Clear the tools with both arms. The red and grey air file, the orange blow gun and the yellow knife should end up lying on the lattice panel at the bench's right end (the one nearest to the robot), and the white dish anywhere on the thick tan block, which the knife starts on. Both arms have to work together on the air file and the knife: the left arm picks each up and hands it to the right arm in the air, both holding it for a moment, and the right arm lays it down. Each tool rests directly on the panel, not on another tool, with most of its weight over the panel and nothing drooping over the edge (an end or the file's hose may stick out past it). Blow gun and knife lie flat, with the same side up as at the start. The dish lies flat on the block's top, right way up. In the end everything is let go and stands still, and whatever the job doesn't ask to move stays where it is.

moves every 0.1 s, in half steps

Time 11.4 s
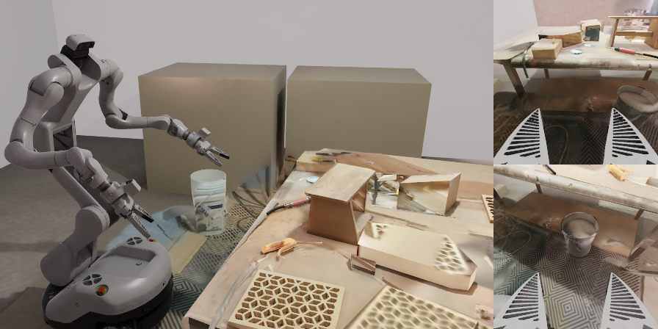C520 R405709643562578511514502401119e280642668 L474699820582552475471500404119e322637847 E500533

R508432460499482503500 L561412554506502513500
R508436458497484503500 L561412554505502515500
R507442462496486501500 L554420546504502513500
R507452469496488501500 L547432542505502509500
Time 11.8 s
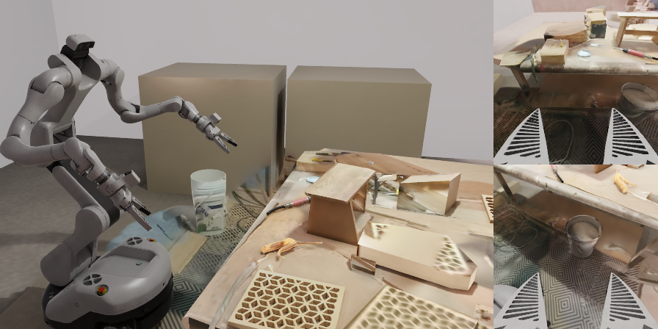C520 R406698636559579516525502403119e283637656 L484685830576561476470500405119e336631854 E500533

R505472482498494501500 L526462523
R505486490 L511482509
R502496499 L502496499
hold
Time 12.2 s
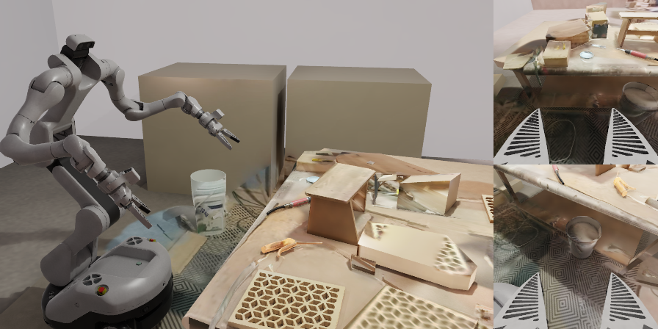C520 R407696634559579517526501404119e284635653 L487682832575561476469501405119e340629856 E500533

B505500501
B510499502
B515499502
B519498502
B521498502
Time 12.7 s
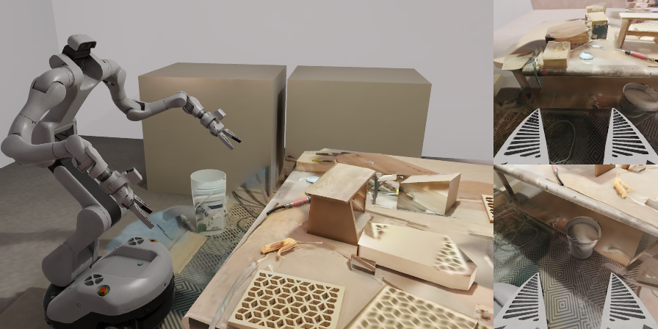C520 R409696634559579517526501404119e287635652 L489681831575561476469500405119e343629856 E500533

B522497502
B522497503
B522497503
B522496503
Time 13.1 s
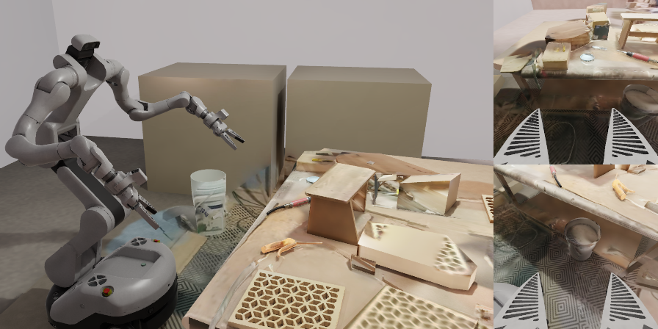C520 R415696632559579517527501404119e292635651 L494681830575561476470500405119e347629854 E500533

B522496503
B522496503
B522496503
B522496503
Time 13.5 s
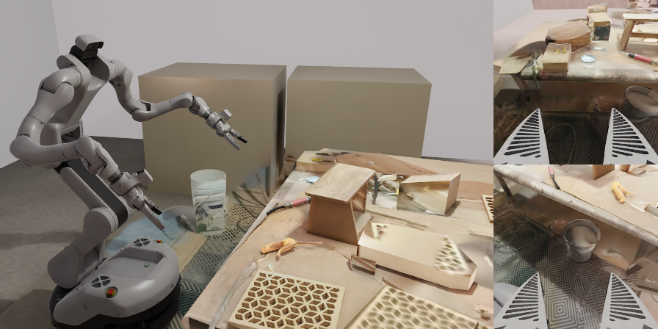C520 R420696631559579517527501404119e297635649 L498681829575561477470500405119e351629852 E500533

B522496502
B522496502
B522496503
B522496503
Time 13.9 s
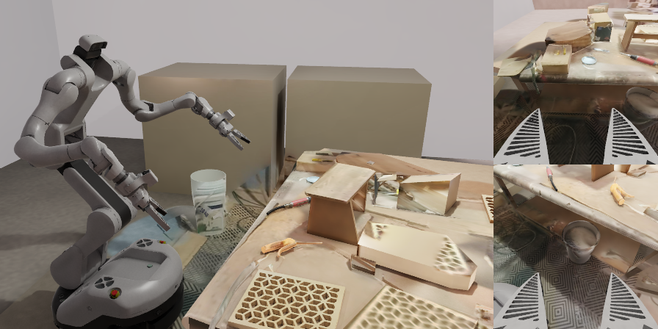C520 R425696629559579518528501404119e302635647 L502681828575561477471500404119e356629851 E500533

B522496503
B521496503
B521496503
B521496503
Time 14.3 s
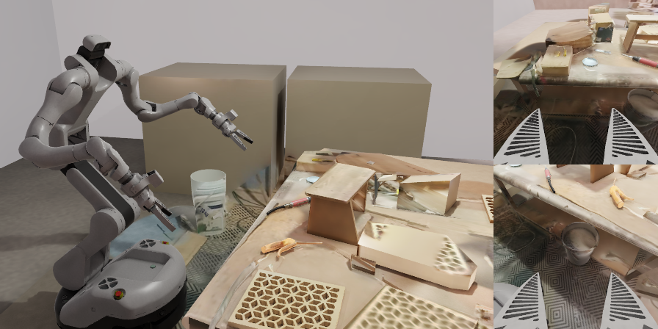C520 R431696628559579518528501404119e307635645 L507681827576561477471500404119e360629849 E500533

B522496502
B522496502
B522496503
B522496503
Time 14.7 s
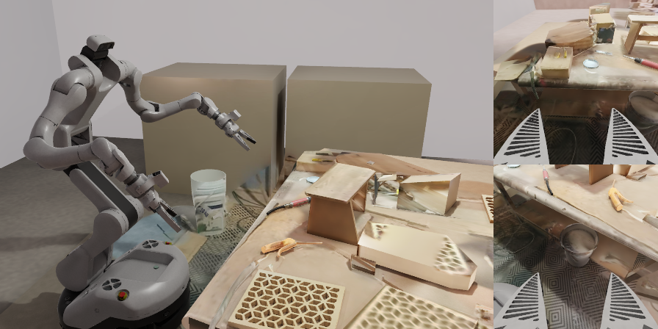C520 R436696627558579518529501404119e313635643 L511681826576561478472500404119e364629847 E500533

B522496503
B522496503
B522496502
B522496503
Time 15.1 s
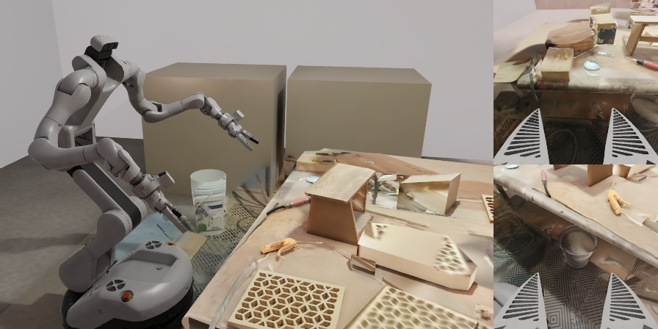C520 R441696625558579519529501404119e318635641 L515681825576561478472500404119e368629845 E500533

B522496503
B522496503
B522496503
B522496503
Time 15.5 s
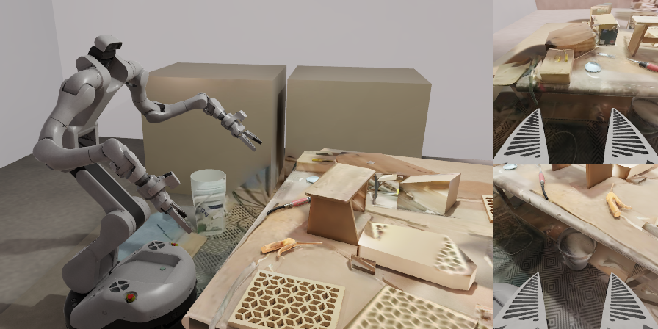C520 R446696624558579519530501404119e323635639 L519681825576561479473500404119e372629844 E500533

B522496503
B522496503
B522496502
B522496502
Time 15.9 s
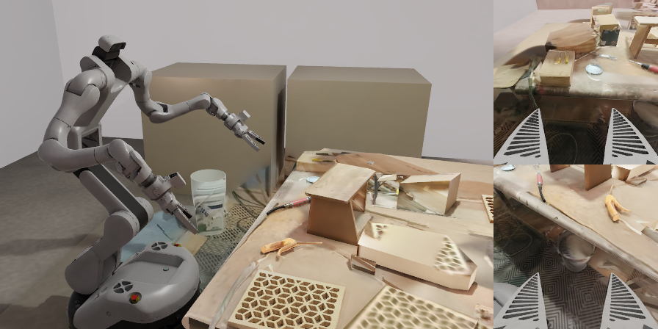C520 R452696623558579519530501405119e329635637 L524681824576561479473500404119e376629842 E500533

B522496503
B522497503
B522497503
B521496503
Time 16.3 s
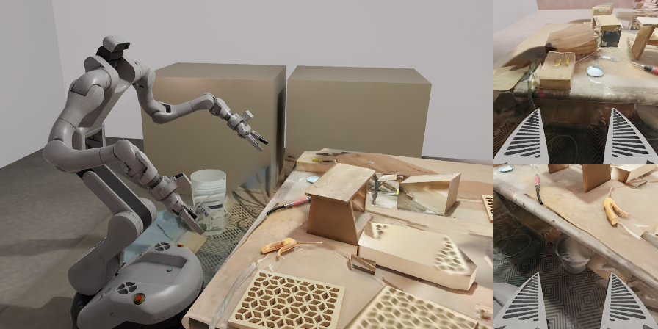C520 R457696622558579520531501405119e334635635 L528681823576561479474500404119e381629841 E500533

B521496503
B521496503
B522496503
B522496503
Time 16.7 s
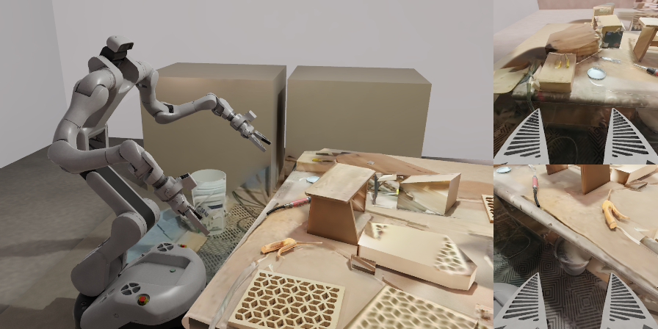C520 R463696621558579520531501405119e339635633 L532681822576561480474500403119e385629839 E500533

B522496503
B522496502
B522496502
B522496503
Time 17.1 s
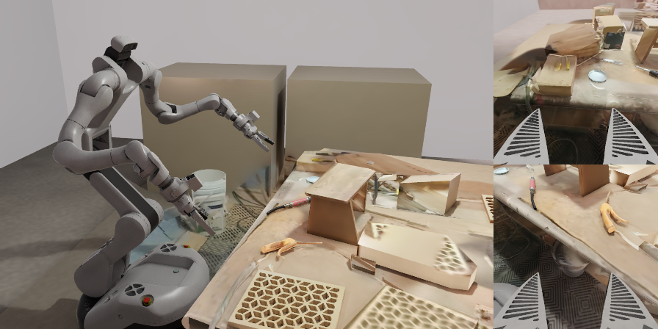C520 R468696620558579520532501405119e344635631 L537681821576561480475500403119e389629837 E500533

B522496503
B522496503
B522496503
B522496503
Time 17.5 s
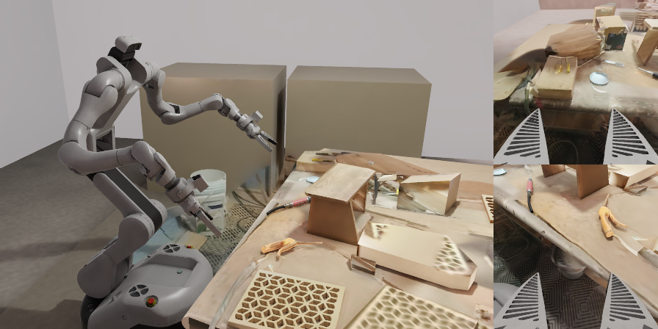C520 R473695618558579520532501405119e350635630 L541681820576561481475500403119e393629836 E500533

B522496503
B522496503
B522496503
B522496502
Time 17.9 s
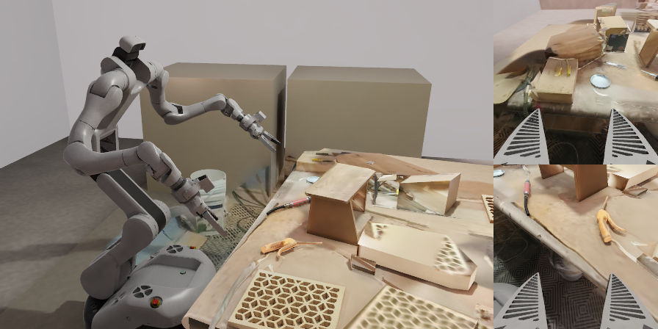C520 R479695617558579521533501406119e355635628 L546681820577561481476500403119e398629834 E500533

B521496503
B521496503
B521496503
B522496503
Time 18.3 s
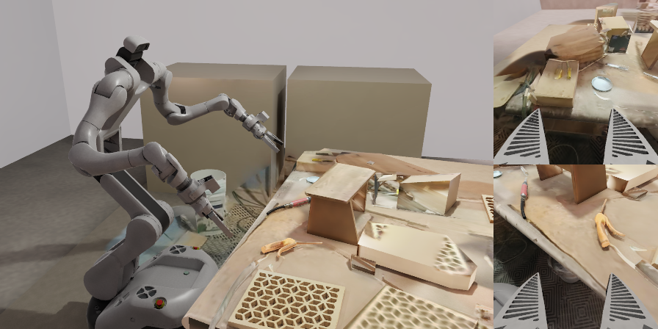C520 R484695616558579521533501406119e360635626 L550681819577561481476500403119e402629833 E500533

B522496502
B522496503
B522496503
B522496503
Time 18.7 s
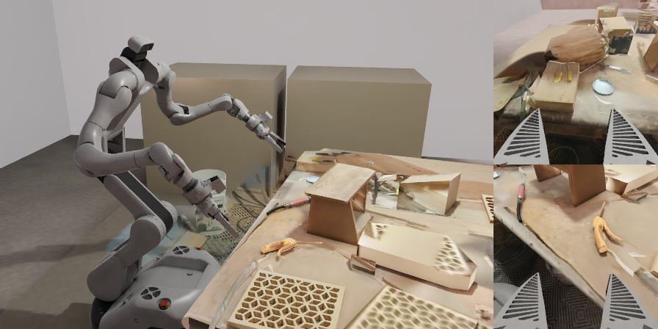C520 R490695615557579521534501406119e366635625 L554681818577561482477500403119e406629831 E500533

B522496502
B522496503
B522496503
B522496503
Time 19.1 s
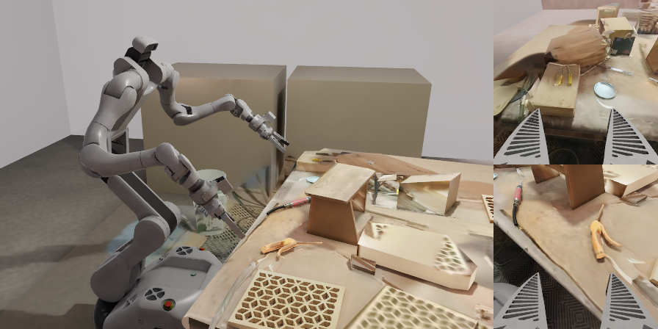C520 R495695614557579522534501406119e371635623 L558681818577561482477500403119e410629830 E500533

B522496503
B522496502
B522496502
B521496503
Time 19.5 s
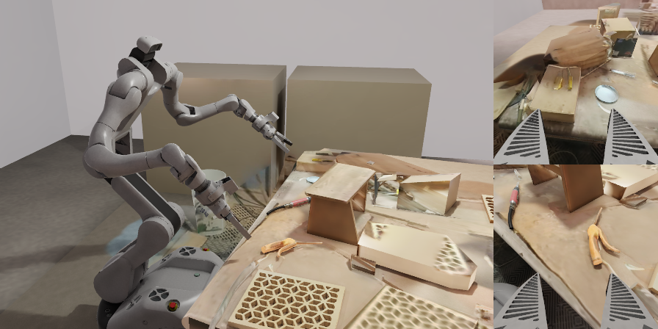C520 R500695613557579522535501406119e376635621 L563681817577561483478500403119e415629829 E500533

B521496503
B521496503
B522496503
B522496503
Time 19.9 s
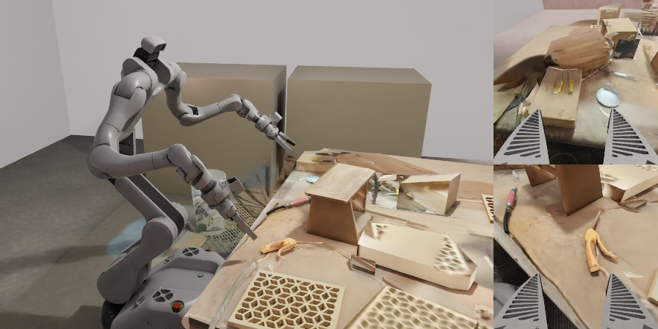C520 R506695612557579522535501406119e382635620 L567681816577561483478500402119e419629827 E500533

B522496503
B522496503
B522496503
B522496502
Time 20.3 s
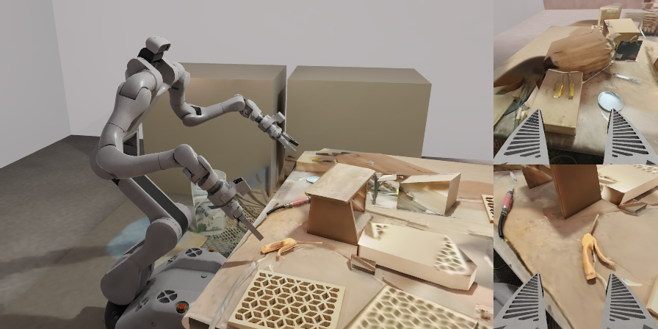C520 R511695611557579523536501407119e387635618 L571681816577561483479500402119e423629826 E500533

B522496502
B522496503
B521496503
B521496503
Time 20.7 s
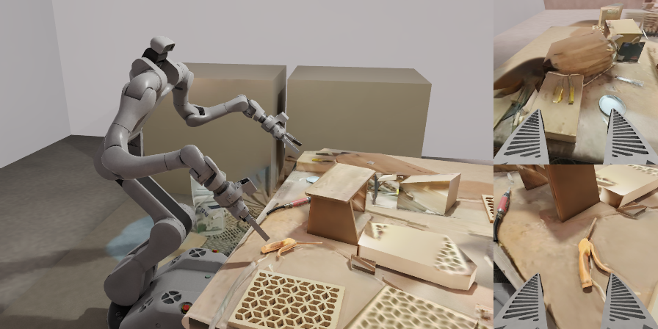C520 R517695610557579523536501407119e393635616 L576681815577561484479500402119e428629824 E500533

B521496503
B522496503
B522496503
B522496503
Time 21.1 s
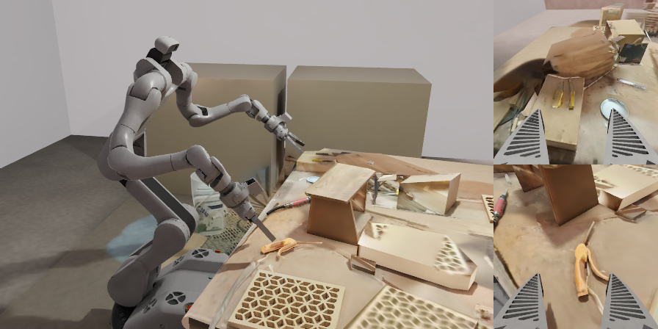C520 R522695609557579523537501407119e398635615 L580681814577561484480500402119e432629823 E500533

B522497503
B522497502
B522497502
B522497503
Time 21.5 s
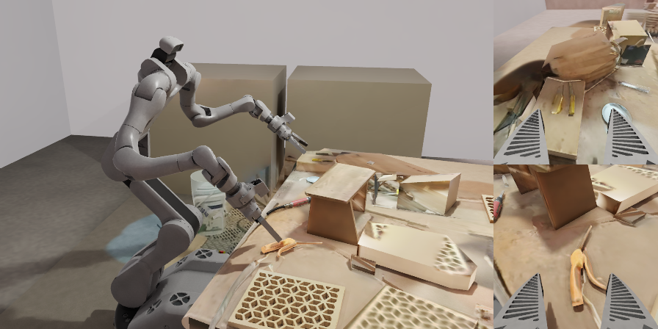C520 R527695608557579523537501407119e403635613 L585681814577561485480500402119e436629822 E500533

B522497503
B522497503
B522497503
B522497503
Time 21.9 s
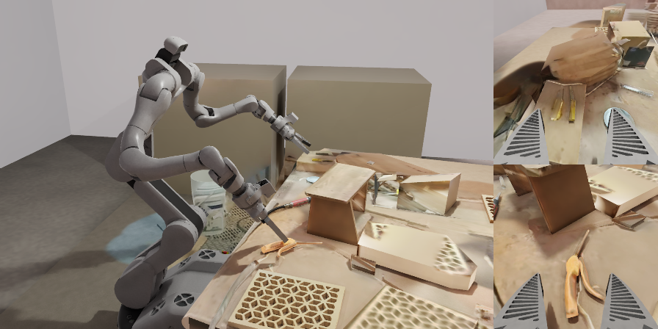C520 R533695608556579524538501407119e409635612 L589681813577561485481500402119e440629820 E500533

B522498503
B517498502
B512499501
B507499500
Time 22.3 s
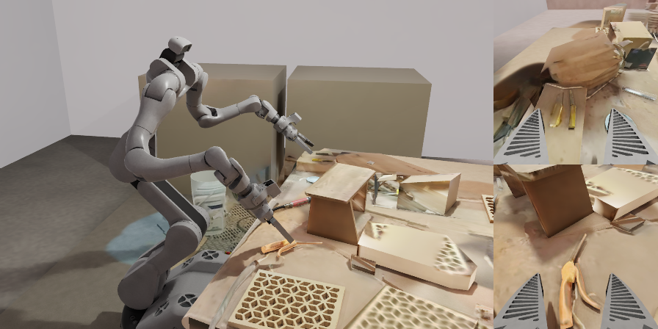C520 R537695607556579524538501407119e413635610 L593681812577561485481500402119e444629819 E500533

hold
hold
hold
hold
R501512504500496500460 L500512502500500500460
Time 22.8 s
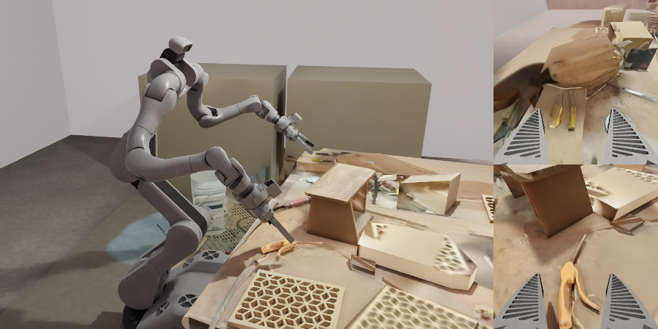C520 R538696606556579524538501408110e413635610 L593682813578561485481500402110e444629819 E500533

R501522508500494500460 L503522506500502500460
R500526510500494500476 L503526506500502500460
R501526508 L503528508500502502476
R501530508500496500500 L503530506500502502484
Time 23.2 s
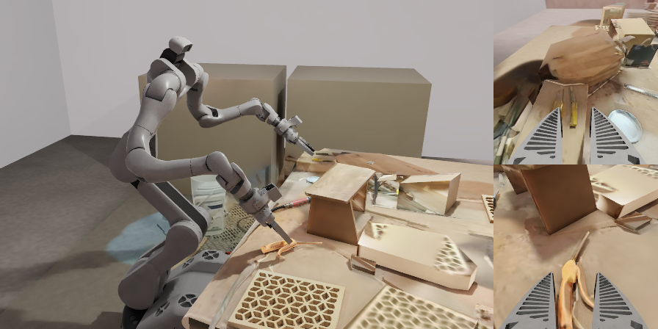C520 R538700608556579526541501409075e413635611 L593687814577562484480499402051e445628819 E500533

R503532508 L505526507
R507530507 L507526505500502500500
R507530507 L507528503
R507522503 L505518503
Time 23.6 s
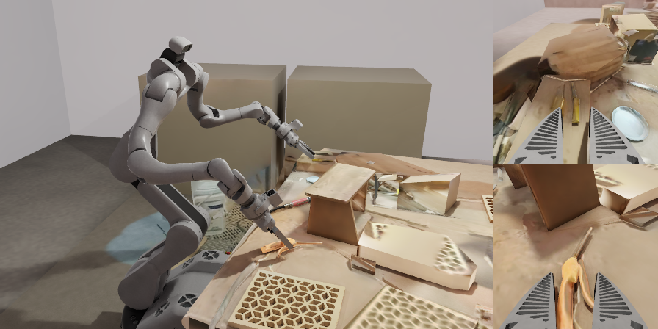C520 R539706609555579527542501409075e414636612 L594692815577562483479499402049e446628819 E500533

R505520503 L506516499
R505520503 L506518497
R505518503 L506516497
R505514503 L504512499
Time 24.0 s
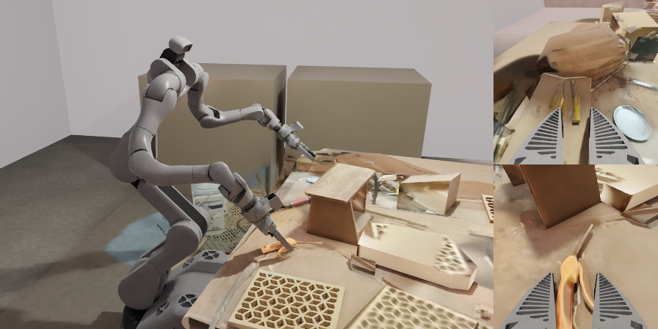C520 R539709609555579526542501409075e415637613 L595694815577562483479499402049e447629818 E500533

R502508502500498500460 L504508499502502500460
R502504502500498500460 L502504498502502500460
R501504504500498500462 L500500498500500500469
R501504504500498500467 L500500500500500500488
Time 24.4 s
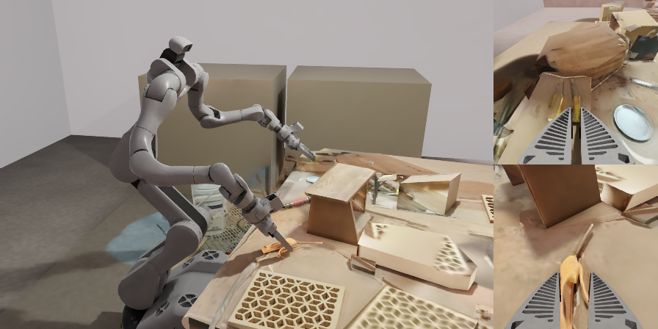C520 R540709609555579527542502409053e415637613 L596695814577562483479499402013e448629818 E500533

R499504504500498500467 L500500500500500500488
R499504504500498500467 L500500500500500500488
R498488502 L500484500
R498474502 L500468500
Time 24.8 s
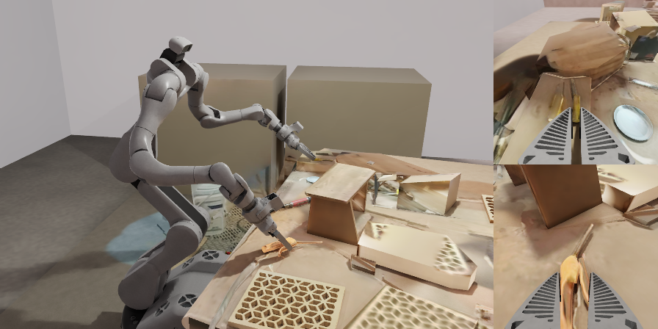C520 R540708609555579527543501410053e415637612 L595694815576562483479500402013e448628819 E500533

R498452500 L502444500
R500438498 L501430496
R500440498 L501430496
R500446500 L501438496
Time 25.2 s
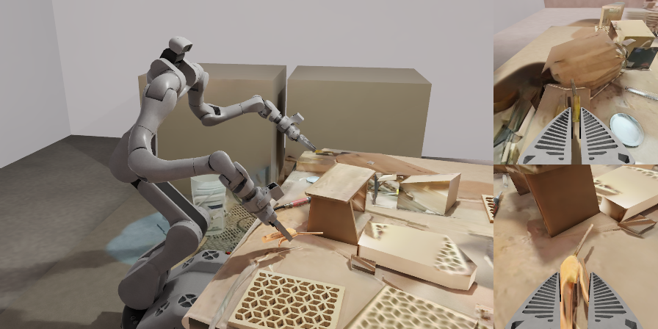C520 R539698609555579527543502410053e415635610 L596682815576562484479500402013e448626820 E500533

R500468500 L501464496
R502486500 L501486496
R502496500 L499498496
R502496500 L499498496
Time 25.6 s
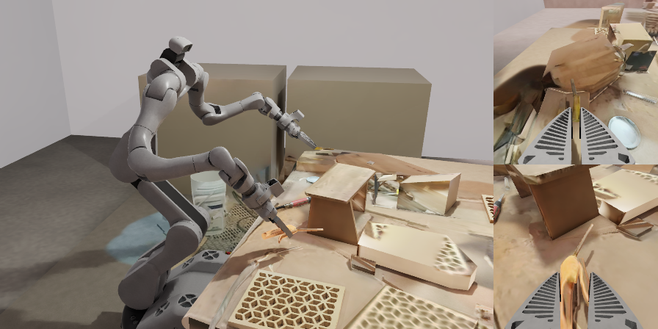C520 R539695609555579527543501410053e416634609 L596679815577562483479500402013e448626821 E500533

R502496500
R500496500
R500496498
hold
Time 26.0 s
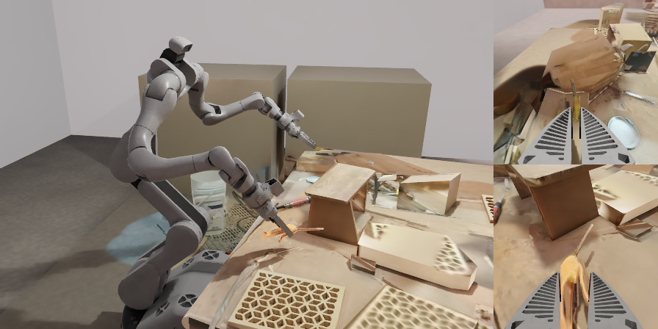C520 R540695609555579527543501410053e416634609 L596678814577562483479499402013e448626821 E500533

hold
hold
R503502473498508500490e502500500
R513506404496524501490e511494492
R518506318494542499490e522488484
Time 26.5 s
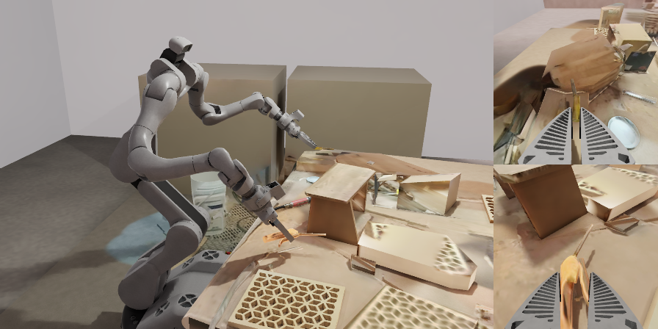C520 R541696597557579520533501405053e417633608 L596678814577562483479499402013e448626821 E500533

R510502261493554497490e528482477
R493498255493558497490e528480477
R481496290496550499490e527482479
R480494363498534500490e520486486
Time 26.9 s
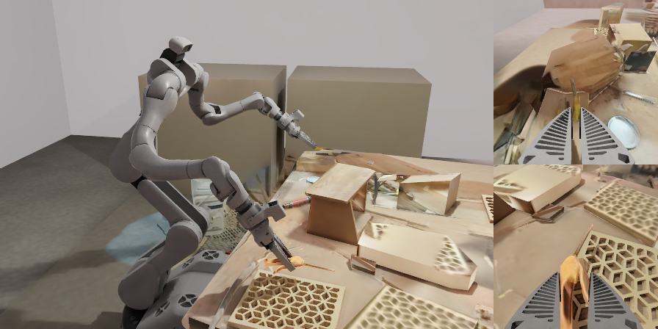C520 R539696554561579496498497400053e421630604 L596678814577562483479499402013e448626821 E500533

R491494441498516498490e509494494
R500496486
hold
hold
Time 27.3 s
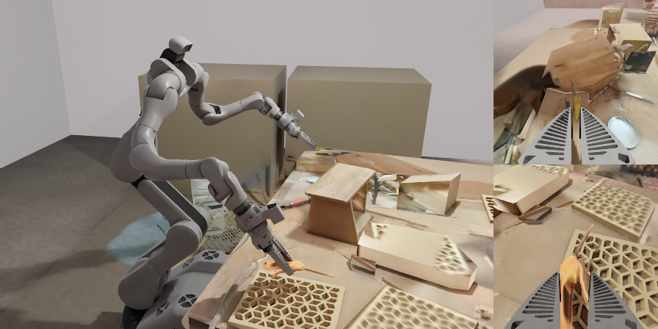C520 R539695550561579493493497400053e422629603 L596678814577562483479499402013e448626821 E500533

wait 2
L506496487502504498490e504500499
L521484446503512493490e513502496
L541466387504526489490e531506490
L555442332505538483490e550508483
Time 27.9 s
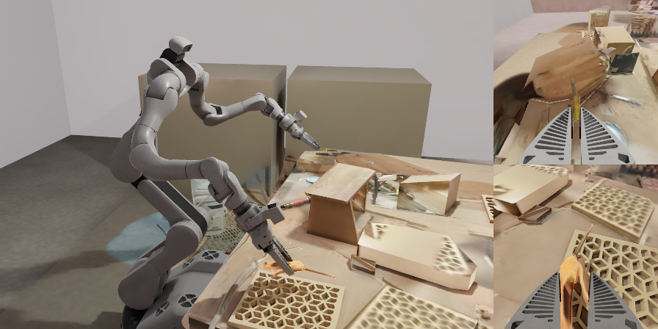C520 R539695550561579493493496400053e422630603 L600675798576559474467502406013e452626820 E500533

L557420285506548477490e563508479
L546402244509556470490e570506473
L522388214510564468490e580504468
L489380197512570465490e585498465
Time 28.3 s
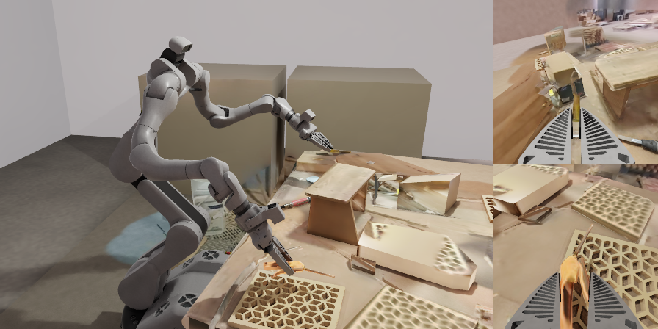C520 R539695550561579493493496400053e422630603 L605662752571550450437513424013e464627815 E500533

L452376196513574461490e586494460
L413384207515576459490e584488459
L379400229517576460490e582482459
L356418262519574460490e580478457
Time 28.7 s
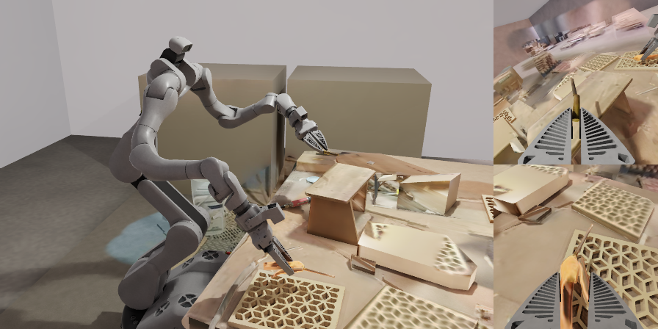C520 R539695550561579493493496400053e422630603 L583642686543543420412541475013e482625806 E500533

L345436300519568460490e572476461
L344458341520562464490e563474464
L357476381519554468490e553476468
L381486416515544473490e542478474
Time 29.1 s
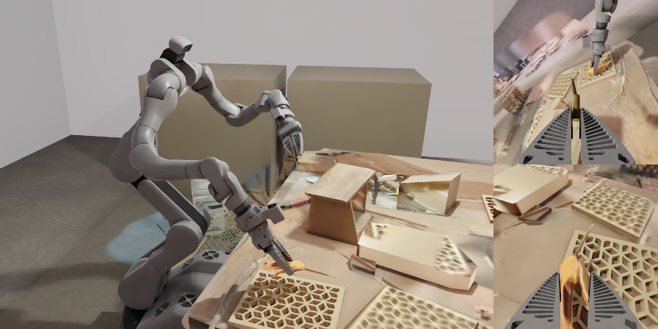C520 R539695550561579493493496400053e422630603 L551637656517548414422560518013e493621800 E500533

L411492445511532480490e529484481
L450494470506518487490e518490489
L481496487503508493490e507494495
L497498496
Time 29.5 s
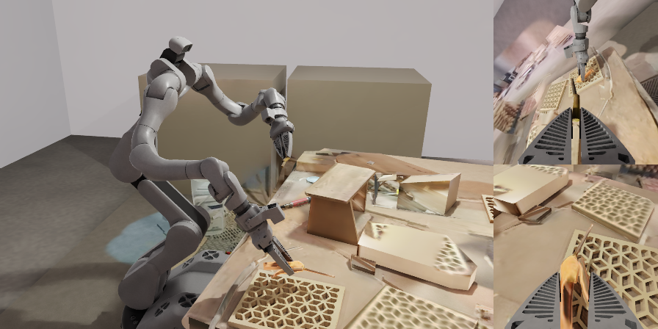C520 R539695550561579493493496400053e422630603 L542636651510550414429564529013e497619797 E500533

hold
hold
hold
R498512498
R494524499
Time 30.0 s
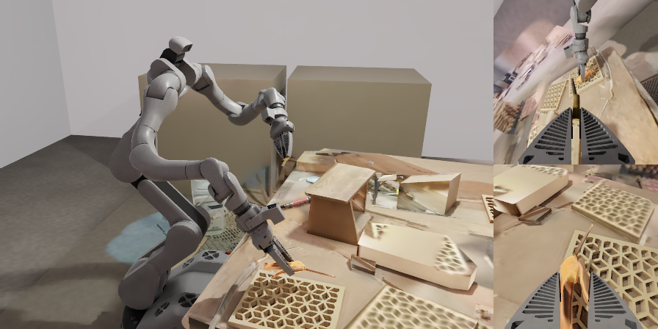C520 R539696550562578493493496400053e422630604 L542636651510550414429564529013e497619797 E500533

R492528499
R492532501
R494534501500498502490
R496528501
